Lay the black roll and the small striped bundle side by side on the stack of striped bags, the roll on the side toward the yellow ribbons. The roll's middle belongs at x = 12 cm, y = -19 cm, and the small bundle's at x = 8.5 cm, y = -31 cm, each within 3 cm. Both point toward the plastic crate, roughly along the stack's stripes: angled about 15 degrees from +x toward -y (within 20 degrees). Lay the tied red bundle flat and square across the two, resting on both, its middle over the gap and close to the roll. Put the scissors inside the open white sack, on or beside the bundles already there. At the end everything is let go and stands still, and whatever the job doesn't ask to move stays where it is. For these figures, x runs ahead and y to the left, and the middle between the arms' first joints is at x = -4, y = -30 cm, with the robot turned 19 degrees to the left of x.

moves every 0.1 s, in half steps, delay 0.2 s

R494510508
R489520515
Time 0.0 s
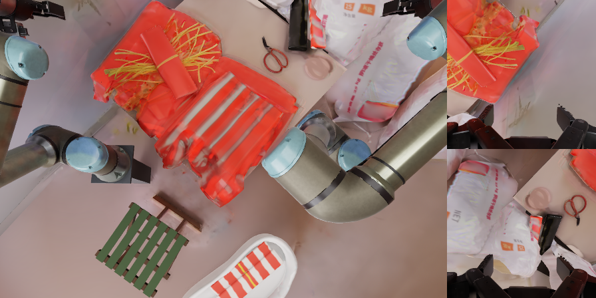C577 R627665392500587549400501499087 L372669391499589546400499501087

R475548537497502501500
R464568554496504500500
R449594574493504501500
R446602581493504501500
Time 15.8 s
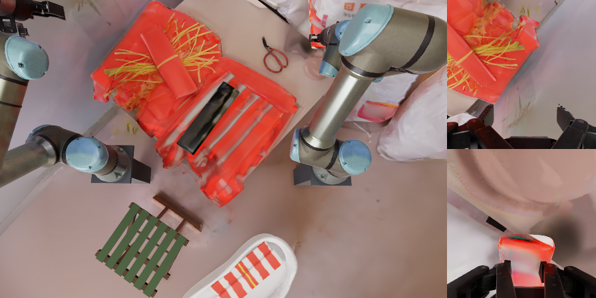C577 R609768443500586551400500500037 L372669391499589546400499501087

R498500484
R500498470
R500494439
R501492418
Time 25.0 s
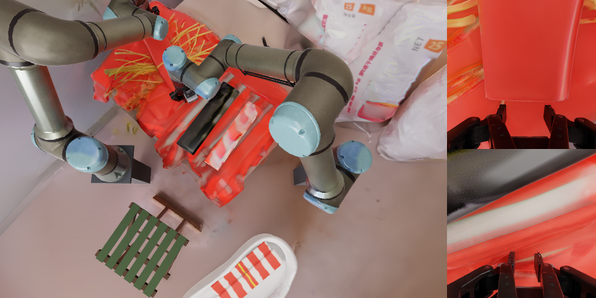C577 R463763366500600500413500450030 L413766454492598515413501450055

R493500510 L507498488
R495500507 L506498492
R497500507 L505498493
R497498507 L505498493
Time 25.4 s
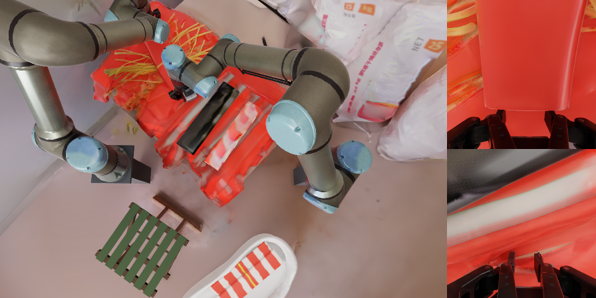C577 R462764368500600500413500450030 L414766452492599515413501450055

R497498507 L505500493
R498498506 L505500493
R498498506 L504500495
R499496506 L504500495
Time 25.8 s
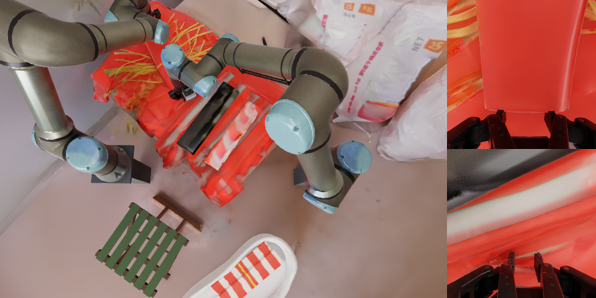C577 R462764368500600500413500450030 L414766452492598515413501450055

R499496506 L504500495
R498496506 L504500495
R498496506 L504500495
R498496506 L504500495
R498496506 L504500495
R498496506 L504500495
R498496506 L504500495
R498496506 L504500495
R498496506 L504500495
R498496506 L504500495
R498490506 L504492495
R498482506 L504486495
R498462506 L506468496
R498446506 L505454498
R497436507 L505442498
R497436507 L506442496
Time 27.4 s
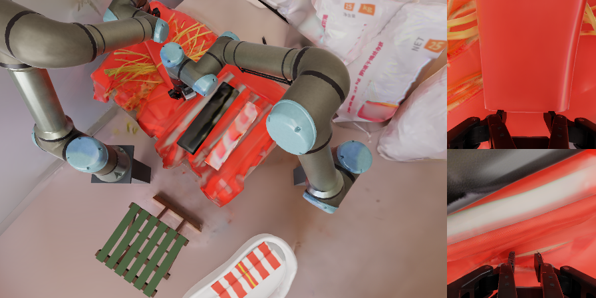C577 R462761368500600499413500450030 L414763451492598515413500450055

R497450507 L506456496
R498464506 L504470495
R498480506 L504488495
R497486507 L505494498
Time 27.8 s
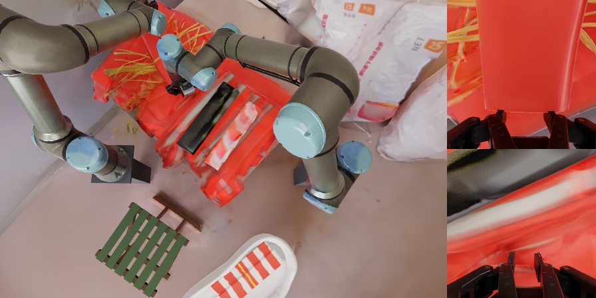C577 R462752368501600499413500450030 L414754451492598515414500450055

R497492507 L505498498
R497492507 L505498498
R498494506 L504502495
R498494506 L504500495
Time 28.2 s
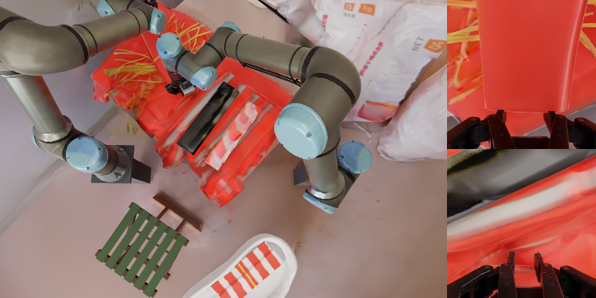C577 R462751368500600499413500450030 L415752452492598516414501450055

R498494506 L504500495
R498494506 L504500495
R498494506 L504500495
R498494506 L504500495
R498494506 L504500495
R498494506 L504500495
R498494506 L504500495
R502488501 L508496491
R507482494 L513490484
R520470478 L525476467
R529460467502498501500 L534468456
R548458453502496501500 L543466436499496502500
R559462445502492501500 L548470425499492502500
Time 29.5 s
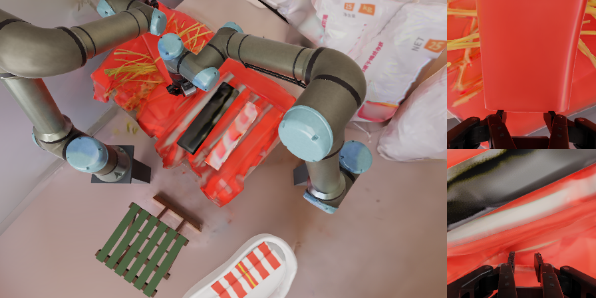C577 R464748365500600499413500450030 L417749449492598516414501450055

R571476441502490501500 L549482412498490499500
R573486442502486501500 L545492410499488497500
R576494444502486501500 L545500406498486499500
R575494443501486503500 L545500406500486500500
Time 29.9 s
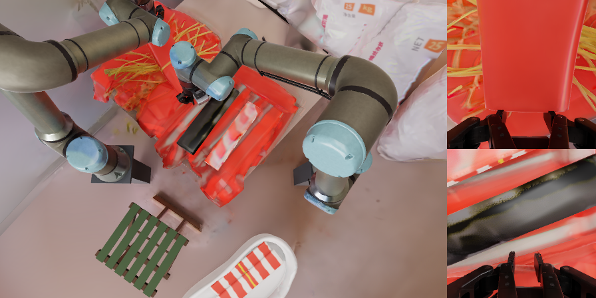C577 R476744355501600499416500446030 L424745435490598515416500445055

R574494445501486503500 L545500406500486500500
R571494446501486503500 L544500408500486500500
R573494446502486501500 L544500408498486499500
R573494446503486503500 L545500406498488499500
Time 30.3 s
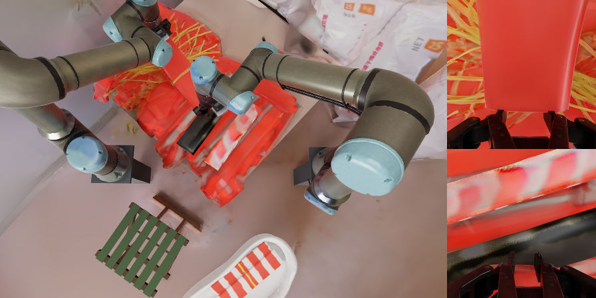C577 R490744343501600499421500438030 L432745419489598514422500438055

R573494446503484503500 L545500404499488497500
R573494446501486503500 L547500405500486500500
R571494446502486501500 L545500404500486500500
R571496446502486501500 L548500403500486500500
